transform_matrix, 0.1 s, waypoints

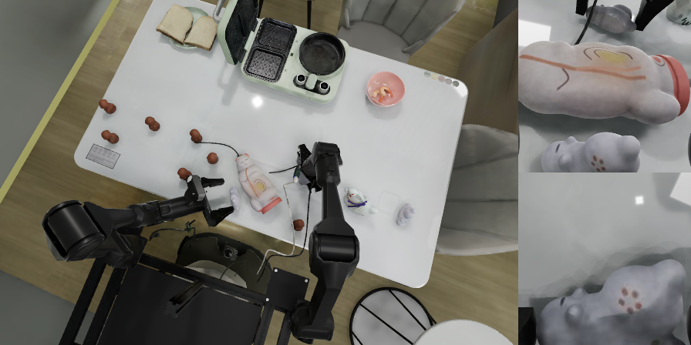R 415 -155 24, -5 7 -100, -77 -64 -1, 76. L 247 62 82, 56 -73 -39, -71 -67 23, 83. Camera 177 -74 944, 20 7 -98, 34 -94 0
right matrix: 0.638 -0.768 -0.053 0.415 -0.765 -0.640 0.071 -0.155 -0.089 -0.005 -0.996 0.024; gripper: 0.076
left matrix: 0.431 -0.707 0.562 0.247 -0.149 -0.669 -0.728 0.062 0.890 0.230 -0.393 0.082; gripper: 0.083

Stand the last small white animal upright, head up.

right matrix: 0.641 -0.766 -0.045 0.416 -0.763 -0.643 0.067 -0.155 -0.080 -0.009 -0.997 0.034; gripper: 0.035
left matrix: 0.427 -0.709 0.561 0.247 -0.147 -0.667 -0.731 0.062 0.892 0.229 -0.389 0.083; gripper: 0.084
